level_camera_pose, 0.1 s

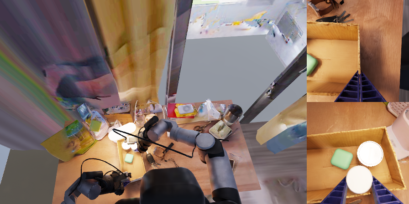R -134 1152 338, -58 81 -9, -16 0 99, 42. L -158 1170 145, 62 76 19, 30 0 -95, 3. Camera 1235, -2 87 49, 100 2 0
R466788334442581491484500599042 L461792286562576519530500405003

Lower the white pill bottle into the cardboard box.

R466791335442581491484500599038 L461792286562576519530500405000
